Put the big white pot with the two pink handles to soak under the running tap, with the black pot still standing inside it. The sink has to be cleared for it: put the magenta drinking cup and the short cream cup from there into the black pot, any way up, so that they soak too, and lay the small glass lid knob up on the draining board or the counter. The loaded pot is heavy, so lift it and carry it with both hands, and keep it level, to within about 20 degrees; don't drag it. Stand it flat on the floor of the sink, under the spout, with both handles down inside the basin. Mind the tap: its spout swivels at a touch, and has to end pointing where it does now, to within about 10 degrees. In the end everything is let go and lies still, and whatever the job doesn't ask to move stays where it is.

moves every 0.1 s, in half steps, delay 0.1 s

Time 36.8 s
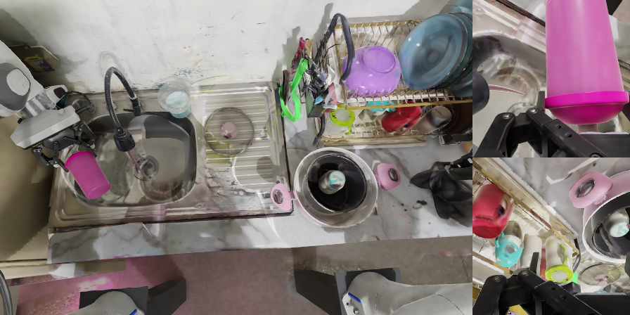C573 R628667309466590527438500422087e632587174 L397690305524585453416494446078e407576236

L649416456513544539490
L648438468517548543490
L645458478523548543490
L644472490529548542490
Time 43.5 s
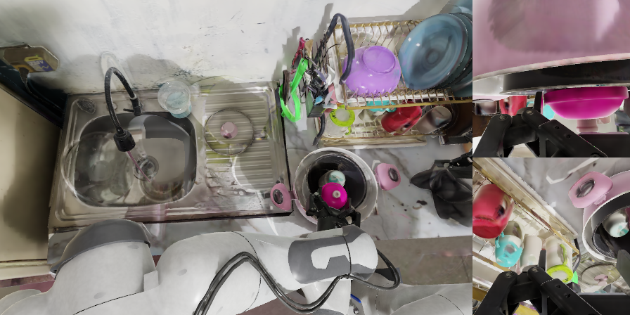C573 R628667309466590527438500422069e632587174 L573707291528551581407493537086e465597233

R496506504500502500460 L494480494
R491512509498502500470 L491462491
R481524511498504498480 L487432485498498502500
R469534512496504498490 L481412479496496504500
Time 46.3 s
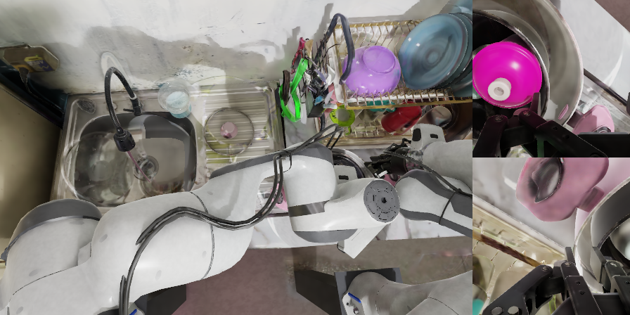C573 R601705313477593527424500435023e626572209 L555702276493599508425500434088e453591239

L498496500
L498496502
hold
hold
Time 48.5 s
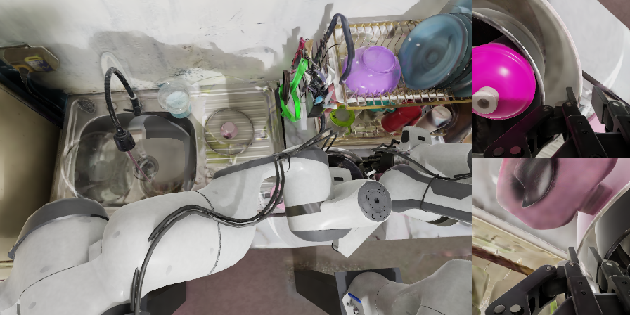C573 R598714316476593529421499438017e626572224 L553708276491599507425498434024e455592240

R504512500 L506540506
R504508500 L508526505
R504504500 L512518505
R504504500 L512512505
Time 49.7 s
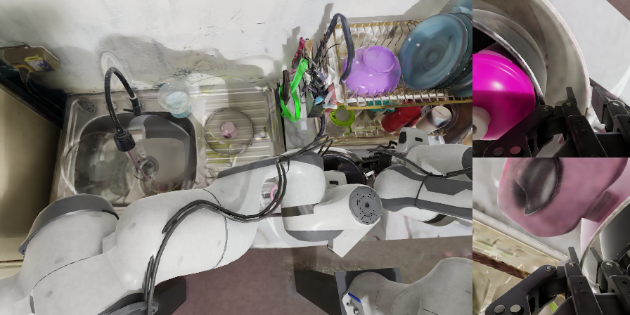C573 R599716317477593529421500438017e625572227 L553715277493599509424500435024e456594242

L502496502
L502496502
hold
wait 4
R500500500500502500483 L498500498500500502476
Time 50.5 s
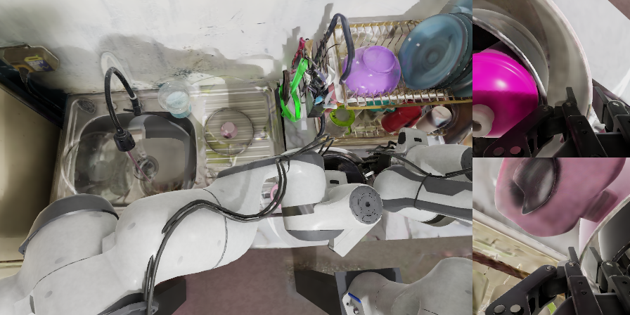C573 R598716316477593529422500438017e625572227 L554714277493599509425500434024e456594242

R500498500500502500483 L498500498500500502476
R500500500500502500485 L498500498500500502480
R500500500500500500493 L498500498500500502489
R500484500500500500493 L500484500500500500494
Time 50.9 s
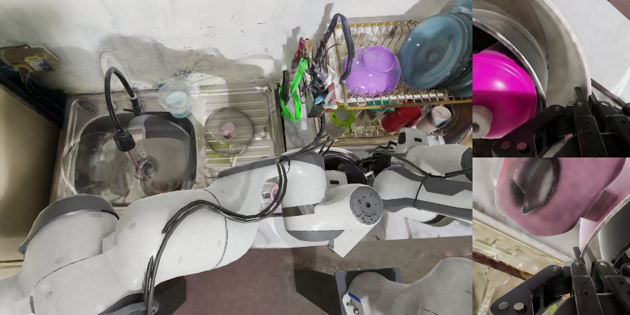C573 R598716316477593529421500438007e625572227 L553714277493599509424500435006e456594242

R500468500500500500493 L500468500500498500494
R496452502 L496450502500500500494
R490438505 L490432507
R474436508500502506493 L473426510
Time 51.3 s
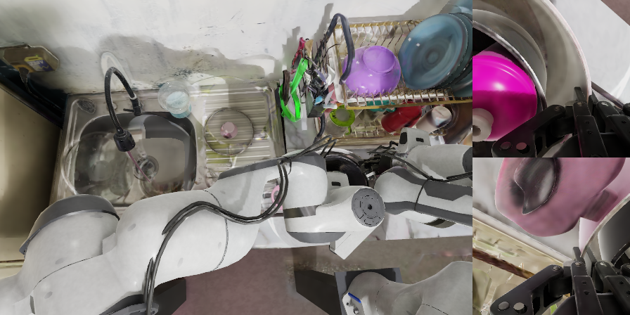C573 R599713315480594529421502438007e622571223 L554714276493599509424500435007e456594241

R458436507503504508493 L455422513
R434444506503504508493 L427432517498504500494
R416454504503506508493 L405440518498506498494
R426464501500504506493 L417450514
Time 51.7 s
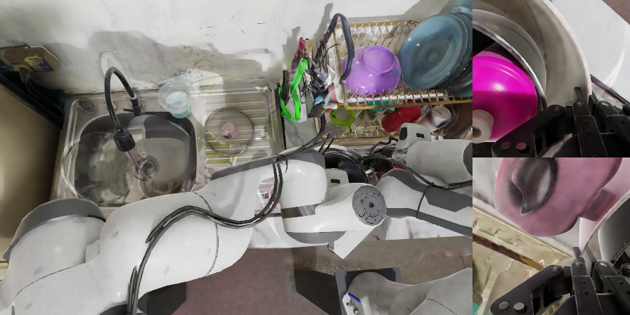C573 R595708316480594529420502440007e620570217 L550708277491599509424499435007e453591239

R420466503500504506493 L413456514500506496493
R418468506502504504493 L409458516500506494493
R412470508502504504493 L405460518500506494493
R405470514 L397460525502506494493
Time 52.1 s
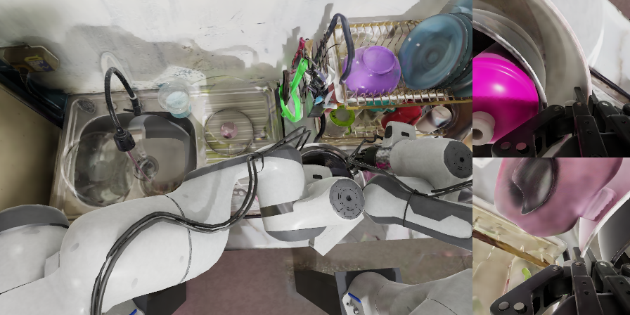C573 R584706316480594529419501442007e616570217 L538706278490599508422497437007e446584236

R401470521502504504493 L396460529501504492493
R401470525 L398460529503504492493
R396470529 L394460531504502494493
R392472531504504504493 L392460531504502494493
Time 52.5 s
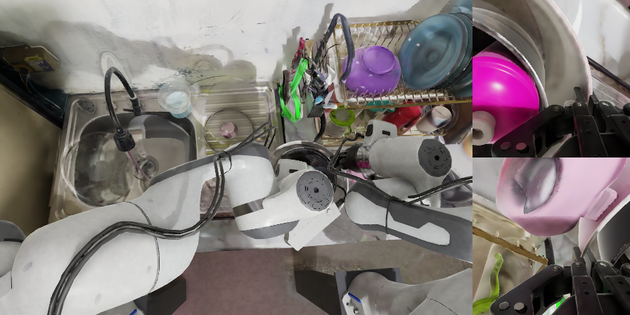C573 R573705316480594529417500444007e612569219 L525705280490599507420497440007e439579231

R396474533 L396462531504502494493
R394476533 L394464533504502494493
R394476533504504504493 L394466533504502494493
R396478533 L396466533506502494493
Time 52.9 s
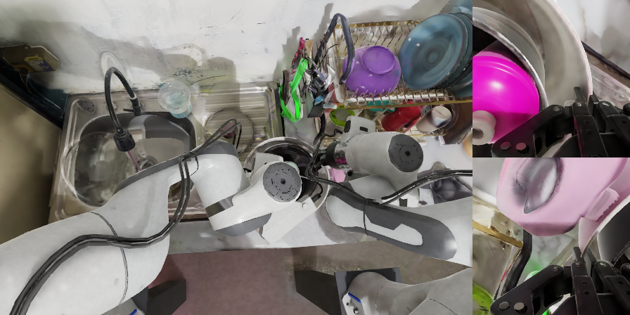C573 R559704319481594529416500445007e605569223 L511704284490599507419496441008e433575226

R396478531504504502493 L396468531505504492493
R396480531504504502493 L396470531505504492493
R400480529504504502493 L400472529505504492493
R402484527504506502493 L400474529505506492493
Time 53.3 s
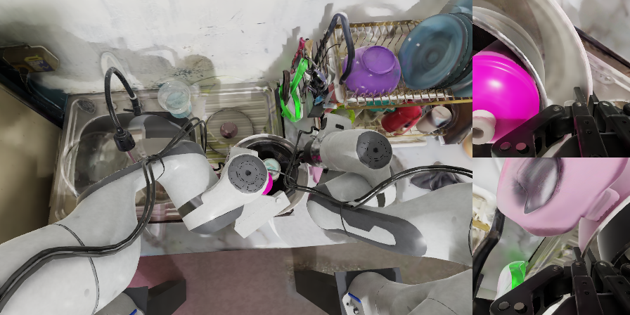C573 R544704320481594530415499447007e598570229 L495704287490599506418495443008e427572219

R401484523504508502493 L400476527507508491493
R405486520504508502493 L401478525507508491493
R405488518504510502493 L401480523507508491493
R405490514504510500493 L401480521507510491493
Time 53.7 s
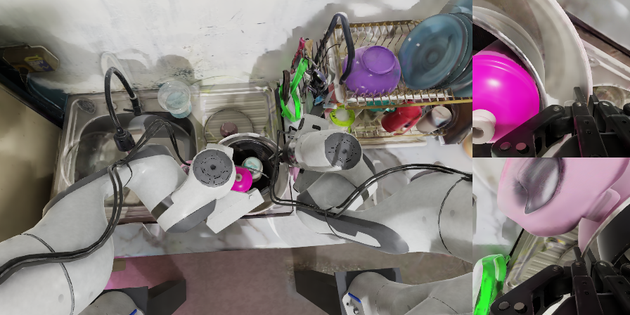C573 R533706321481593530413499450007e593571233 L482705289491599506416495446008e424571215

R409490514504512500493 L403482521507510491493
R409490512504512498493 L403484521508512493493
R408492510504514498493 L403486521508512493493
R410492508504514498493 L403486519508512493493
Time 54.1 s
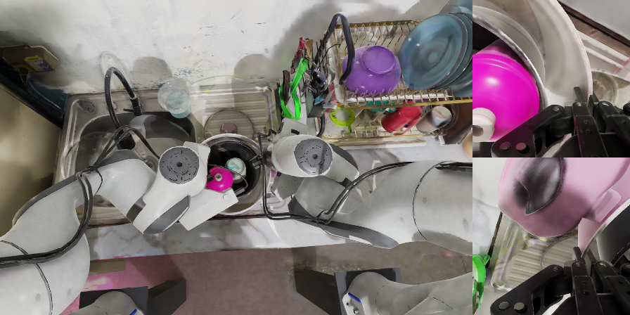C573 R520708319482593531411498455007e588573239 L468708291491599506413496450008e421570211

R410492506504514498493 L401488519508514493493
R408494506506514496493 L401488519510514493493
R410492508506514496493 L403488519510514493493
R410492510508514495494 L403488521510514493493
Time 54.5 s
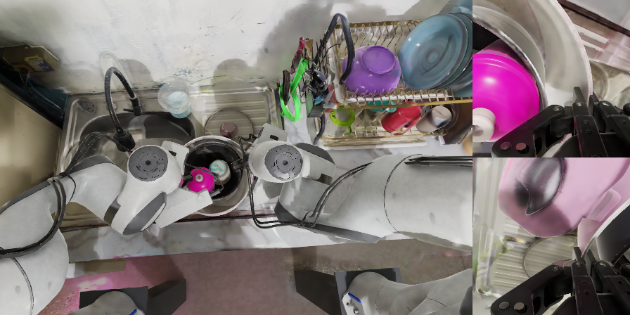C573 R508711317483594531408497461006e583576243 L454710292492600506410495457008e418569210

R411492512508514495494 L403486525510514493493
R413492514508514495494 L406486526510514493493
R413488520508514495494 L408482528510512493493
R419486524508512495494 L414480528510512493493
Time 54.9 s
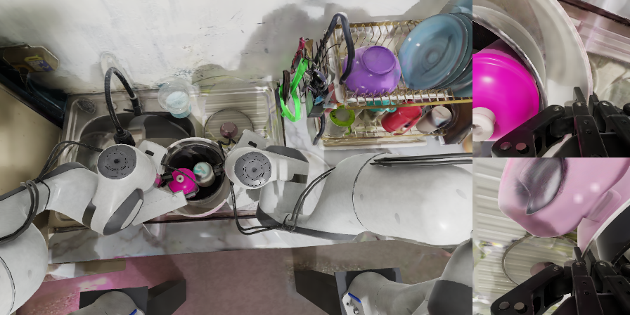C573 R495714314486594531406496467006e576579246 L440713294493600506407496463007e416569210

R428482525510512493494 L424476527510510495493
R448480526510508493494 L443476524510508495493
R458478525508508493494 L455474521510506495493
R466478526508506493494 L463474521510506495493
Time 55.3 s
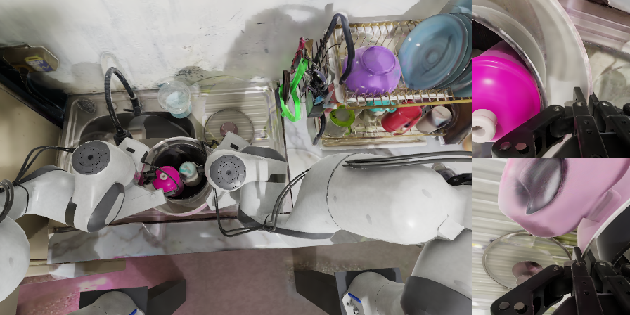C573 R485715314487594532404496471006e570582248 L429714296494600506406497466007e414569210

R470478526508506493494 L467474520510506495493
R472478524508506493494 L469476520510506495493
R475480522508508493494 L473476518510506497493
R481478521507506491494 L481476515510504497493
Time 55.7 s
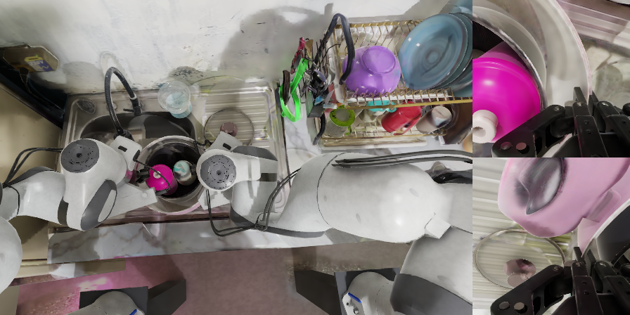C573 R481715315487594533404496473006e568584249 L424714297495600506405497468007e413569210

R483478521507506491494 L481478515510504497493
R483478521506506494493 L481478517510506497493
R481478521506506494493 L477478520510506497493
R483478521506506494493 L481478519510506497493
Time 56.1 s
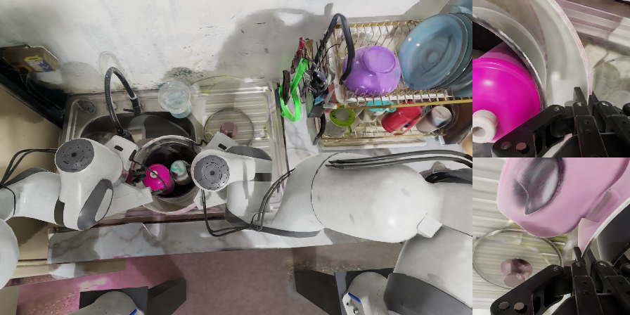C573 R479715315488594533404496474007e567585249 L422714298495600507405497469007e412569211

R489476521506506494493 L485478517510504497493
R493476519506506494493 L491478517510504497493
R497476518506506494493 L495478514510504497494
R497476518506504494493 L495478514510504497494
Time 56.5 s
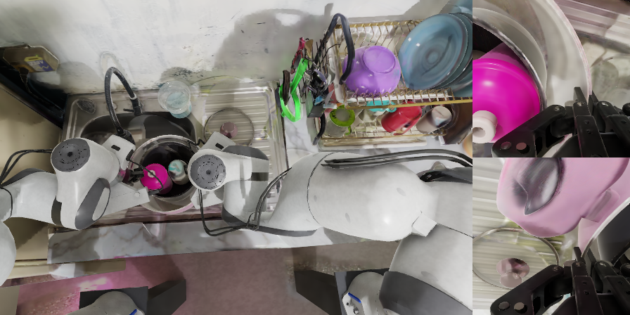C573 R477715315488594533403496474007e566585249 L421714298495600507405497470007e412569211

R497476518506504494493 L495478514510502497494
R497478514506504494493 L495478512508502497494
R499484510504502496493 L496482506506500498494
R502490504 L500486500
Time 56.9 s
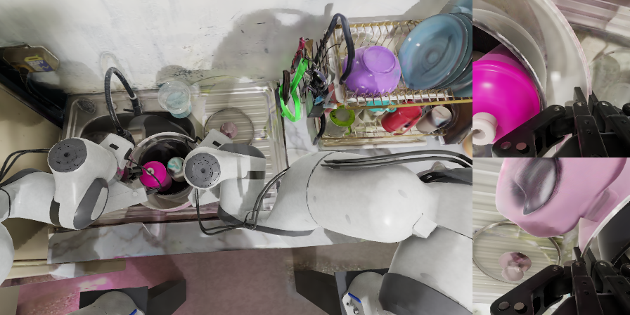C573 R477713317490593535403499476007e565585249 L420712300496599510404499471007e412569210

R506496502 L504490498
R508498499 L506494498
R508500499 L506496500
R510500499 L506498500
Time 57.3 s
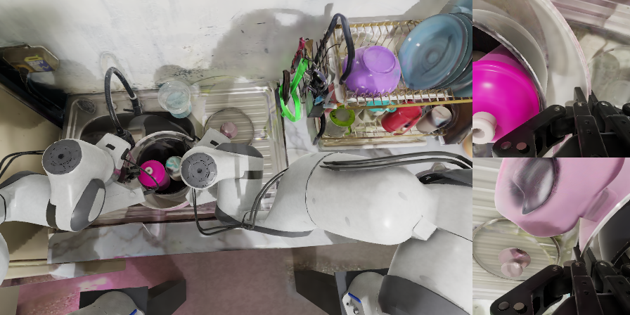C573 R476712317491593535403499476007e565585249 L419711300496599511404500471006e412569208

R510500499 L506500500
R508500499 L506502500
R508500499 L504502500
R508500497
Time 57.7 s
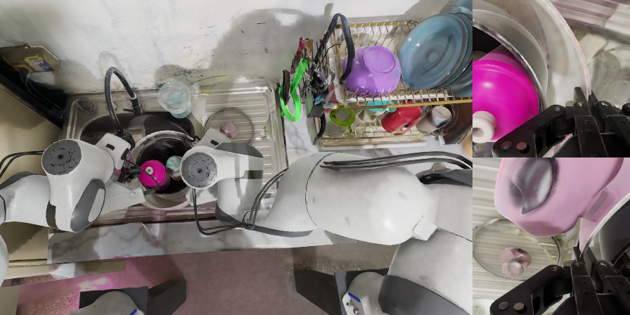C573 R476712318491593536403500476007e565585249 L420711300496599511404500471006e412569207

R506500498
R504500498
hold
hold
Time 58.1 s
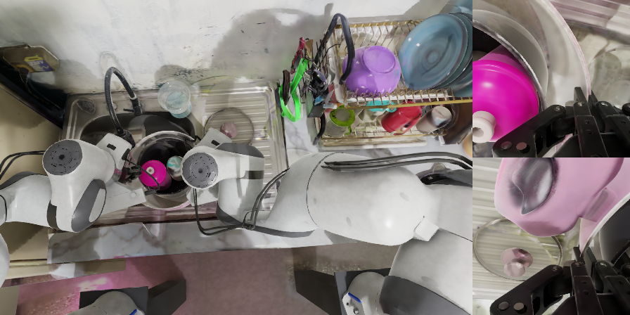C573 R477712318491593536403500476007e565585248 L420711300497599511404500471006e412569207

hold
R484502497500502500493 L478504503498502500495
R468504496500506500493 L460506507498504500495
R441504492500510500493 L431508513498510500495
R417506490500514500493 L405508518498512500495
R409508492500514500493 L399510519500512500495
R403508495500518502493 L394508527500516500495
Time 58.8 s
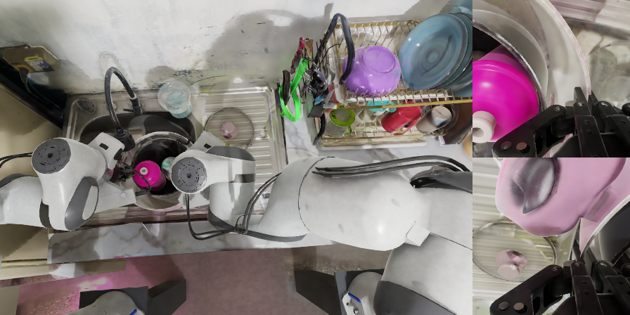C573 R472712315493593536402500480007e562587248 L414710301498599511403500476006e410569208

R404508497500524502493 L392508537500520502495
R420510501500522502493 L408508538498518502495
R423516511500522502493 L413516550498520502495
R425524519498524500493 L416522562498520502495
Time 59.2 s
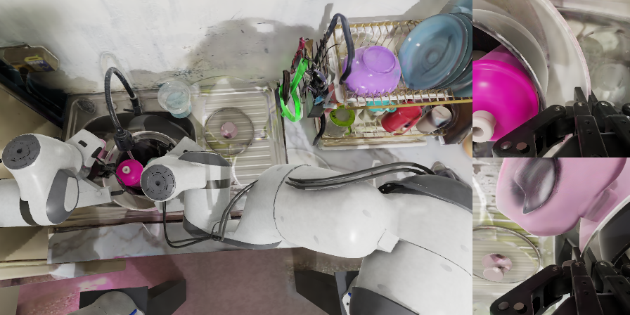C573 R460711313497593537400500490007e555592248 L401710304500599512401501486006e408569211

R430542533498522500493 L421540574498520502495
R433558545498520500493 L425556579496516504495
R440572554498514502493 L433570577496512504495
R446582558500510502493 L441580574496508504495
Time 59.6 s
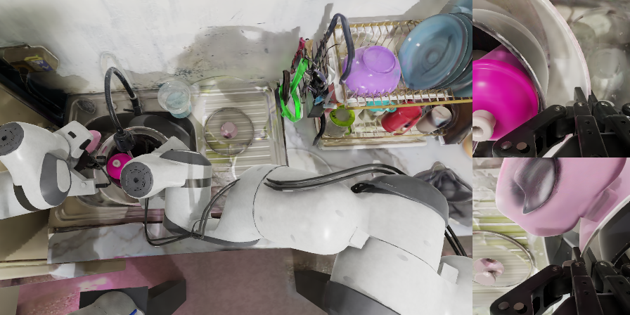C573 R453714315500593537400500498007e550598249 L394713312501599512400502494006e408571219

R452586555500508500493 L446584564498504504495
R455588549 L450586554
R461588543 L455588545
R463588539 L459588539
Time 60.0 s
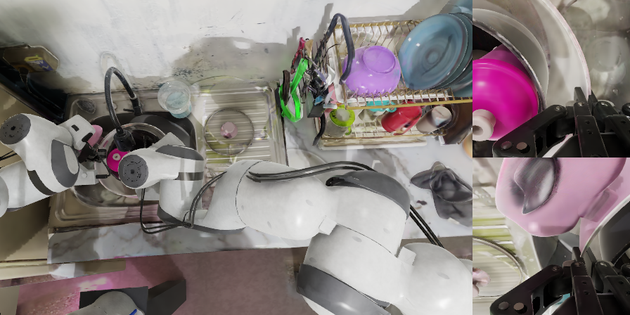C573 R449724322501593537400500501008e544608253 L390722320501599512400502496006e409575235

R466582534 L462584533
R470578530 L464580527
R472572524 L467574520
R475566522 L469568516
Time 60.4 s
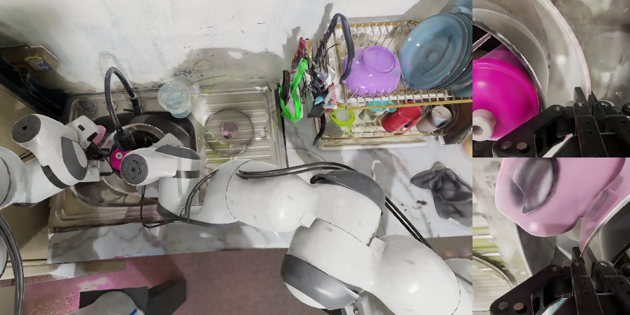C573 R447734325502593537400501502008e540617256 L388732324501599511400501497006e409581245

R477560518 L471562512
R477556516 L473558510
R479554515 L474556508
R479552513 L474554506
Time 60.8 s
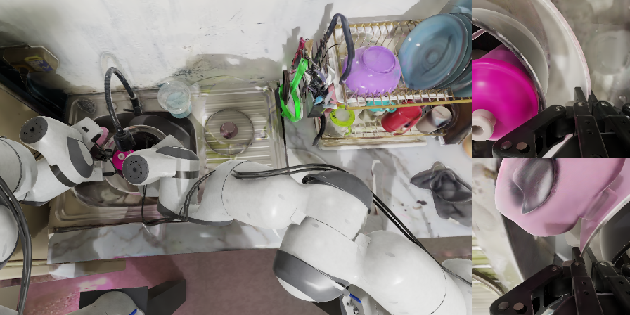C573 R446740327503593537400502502008e538622257 L387738325501599511400501497006e407585251

R481552511 L476552504
R481550511 L476550504
R483542509 L478542501
R482538507 L478540501
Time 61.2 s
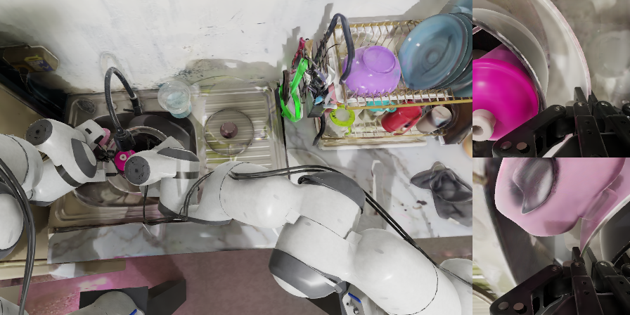C573 R445745327503593537400502502008e537626258 L386743326501599511400501497006e406588255

R482538507 L478538499
R482536507 L478536499
R484538505 L480538499
R484538505 L480538497
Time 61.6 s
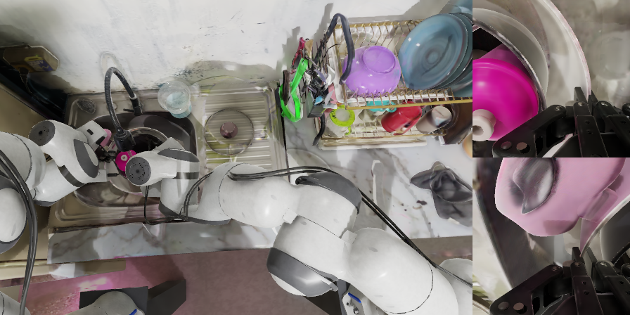C573 R445747328503593537400502502008e536629258 L386746326501599511400501497006e405590257

R484536505 L480536497
R484530505 L480530497
R484526505 L480526497
R484522505 L480522497
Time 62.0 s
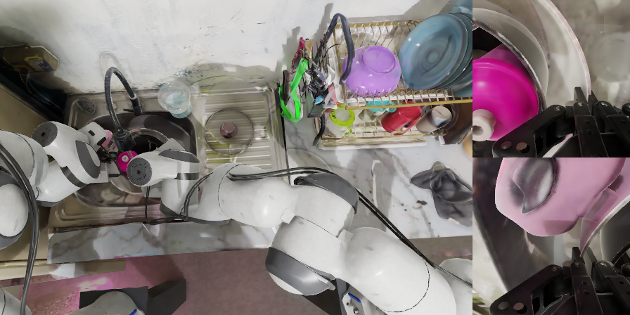C573 R445749328503593537400502502008e536630259 L386748326501599511400501497006e405591259

R484520505 L482520497
R486520503 L482520495
R486520503 L482520495
R488518503 L484518495
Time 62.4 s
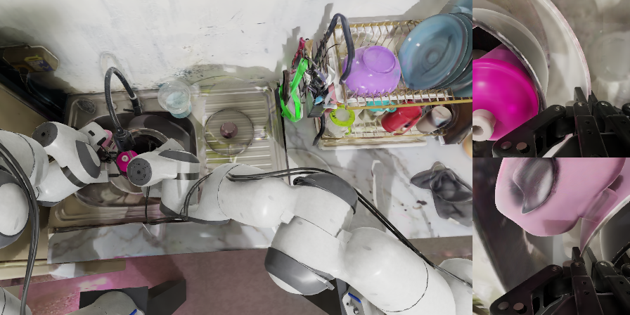C573 R445750328503593537400502502008e536631259 L385748326501599511400501496006e404592259

R490512503 L486514497
R496506504 L490508499
R500506504 L496504498
R504506502 L500504496
